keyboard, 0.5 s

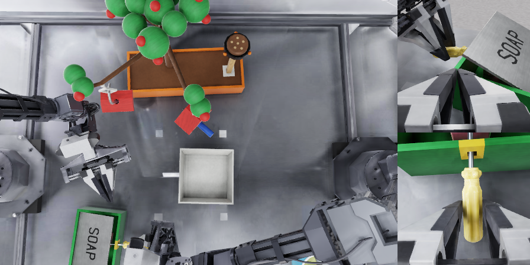R -131 842 -163, -65 76 7, 13 1 99, 18. L -192 782 -43, 33 17 -93, -94 -1 -33, 0. Camera 883, 2 99 14, 100 -2 0

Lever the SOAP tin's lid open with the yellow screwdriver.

R> a1 f1 j2 x15 L> d4 f14 s6 k2 e1 l1
